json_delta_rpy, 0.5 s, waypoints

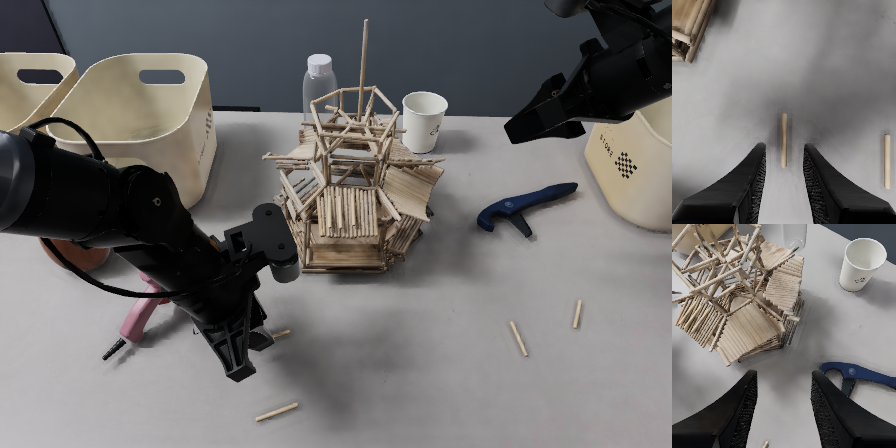R 370 -193 222, 45 46 -77, 64 -77 -9, 40. L 249 84 31, 14 -34 -93, -93 -36 0, 26. Camera -18 -2 463, 71 0 -71, 2 -100 1

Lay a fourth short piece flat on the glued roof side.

{"right": {"position": {"x": -0.1, "y": 0.8, "z": 0.3}, "rotation": {"roll": 0.0, "pitch": 0.5, "yaw": -0.2}}, "left": {"position": {"x": 2.9, "y": -8.5, "z": -23.6}, "rotation": {"roll": 0.0, "pitch": -0.3, "yaw": -0.3}, "grip": 0.22}}
